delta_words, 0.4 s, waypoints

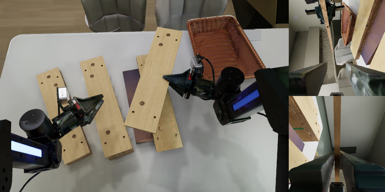R 67 588 308, -95 6 31, -4 -100 7, 8. L -135 596 240, 76 12 64, -14 99 -3, 35. Camera 800, 0 92 39, 100 0 0

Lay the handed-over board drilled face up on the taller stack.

R left 46 down 8 near 26 tipaway 3 ccw 9 tipleft 2 close 8 L right 30 down 5 away 10 tipaway 1 cw 5 tipright 8 close 1
